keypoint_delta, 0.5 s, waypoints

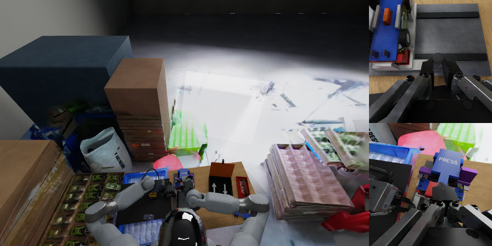R -12 1187 563, -20 71 68, 96 -1 29, 0. L -79 1331 521, 63 77 2, 3 0 -100, 16. Camera 1436, 0 71 71, 100 0 0

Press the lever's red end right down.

R500500500500500500500500500 L500500517499500510500500492
